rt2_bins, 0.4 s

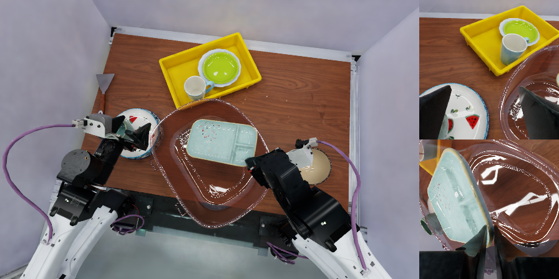R 207 -116 215, 58 22 -79, -49 -68 -55, 7. L 272 247 237, 97 -16 -18, -14 -98 12, 87. Camera 134 -12 794, 20 5 -98, 15 -99 -2

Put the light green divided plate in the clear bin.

0 117 155 106 124 129 122 255 128 128 128 128 128 128 0
